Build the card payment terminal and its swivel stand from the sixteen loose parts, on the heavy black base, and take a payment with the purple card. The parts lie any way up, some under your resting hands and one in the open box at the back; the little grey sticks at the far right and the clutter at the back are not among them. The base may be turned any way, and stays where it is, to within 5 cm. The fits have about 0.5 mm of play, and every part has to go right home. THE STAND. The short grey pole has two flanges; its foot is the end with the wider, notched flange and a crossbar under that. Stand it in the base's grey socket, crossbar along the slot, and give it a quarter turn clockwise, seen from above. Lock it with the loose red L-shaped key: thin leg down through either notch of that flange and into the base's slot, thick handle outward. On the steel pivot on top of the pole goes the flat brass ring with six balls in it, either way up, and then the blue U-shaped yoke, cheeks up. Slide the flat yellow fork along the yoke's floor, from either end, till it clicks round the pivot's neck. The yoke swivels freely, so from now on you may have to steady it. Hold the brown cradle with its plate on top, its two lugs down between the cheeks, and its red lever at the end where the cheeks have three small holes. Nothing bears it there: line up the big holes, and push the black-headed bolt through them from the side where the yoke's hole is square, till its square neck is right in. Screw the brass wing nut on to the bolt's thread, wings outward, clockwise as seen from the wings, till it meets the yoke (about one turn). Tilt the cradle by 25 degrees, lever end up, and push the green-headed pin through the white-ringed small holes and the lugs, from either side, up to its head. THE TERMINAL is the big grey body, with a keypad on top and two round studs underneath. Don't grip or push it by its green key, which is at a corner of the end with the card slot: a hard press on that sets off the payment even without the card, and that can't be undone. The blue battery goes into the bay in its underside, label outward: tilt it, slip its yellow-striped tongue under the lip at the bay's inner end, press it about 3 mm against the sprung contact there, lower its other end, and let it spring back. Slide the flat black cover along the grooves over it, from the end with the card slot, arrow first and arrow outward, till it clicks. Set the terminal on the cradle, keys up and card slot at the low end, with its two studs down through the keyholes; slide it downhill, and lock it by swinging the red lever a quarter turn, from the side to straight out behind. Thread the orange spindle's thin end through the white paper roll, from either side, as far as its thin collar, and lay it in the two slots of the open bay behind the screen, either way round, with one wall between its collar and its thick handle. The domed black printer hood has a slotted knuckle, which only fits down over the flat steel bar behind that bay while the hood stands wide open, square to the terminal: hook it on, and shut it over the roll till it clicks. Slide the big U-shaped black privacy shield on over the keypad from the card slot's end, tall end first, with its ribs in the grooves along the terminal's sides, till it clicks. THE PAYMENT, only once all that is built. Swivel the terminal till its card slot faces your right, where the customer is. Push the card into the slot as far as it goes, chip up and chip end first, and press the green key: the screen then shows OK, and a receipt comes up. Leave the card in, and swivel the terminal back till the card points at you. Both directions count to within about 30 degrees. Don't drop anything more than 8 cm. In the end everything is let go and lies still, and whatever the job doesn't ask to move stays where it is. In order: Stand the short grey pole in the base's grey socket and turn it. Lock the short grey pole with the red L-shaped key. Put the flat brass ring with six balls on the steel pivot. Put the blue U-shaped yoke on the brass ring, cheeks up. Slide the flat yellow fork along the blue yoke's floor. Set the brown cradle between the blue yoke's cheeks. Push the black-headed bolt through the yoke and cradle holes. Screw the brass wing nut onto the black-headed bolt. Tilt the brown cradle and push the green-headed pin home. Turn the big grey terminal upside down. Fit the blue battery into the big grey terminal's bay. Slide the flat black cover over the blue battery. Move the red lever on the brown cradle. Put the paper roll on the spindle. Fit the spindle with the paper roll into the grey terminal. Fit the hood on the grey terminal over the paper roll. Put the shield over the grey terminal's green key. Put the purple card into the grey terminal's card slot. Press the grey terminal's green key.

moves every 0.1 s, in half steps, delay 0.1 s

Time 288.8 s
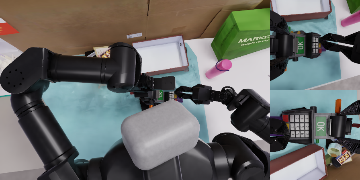C581 R547733287439577521512483598000e642663212 L521716282535594497496499400054e426633279

R514480500
R528456499
R554444504
R574444508
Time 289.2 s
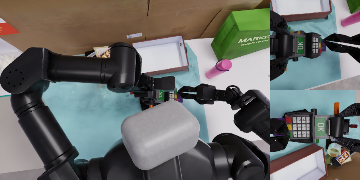C581 R551728286439577519511485598000e641663207 L521716282535594497496499400054e426633279

R577456513504504498500 L500500502500516500490
R569464512504504498500 L500500504500532500490
R537480508 L500500502500544500490
R515494508 L502502504500548500490
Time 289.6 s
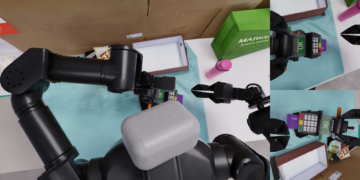C581 R564720287439577520512484598000e637663196 L521716282534594492480499402054e426633279

L500502504500550500490
L500502504500552500490
L500502504500552502490
L500502504500550502490
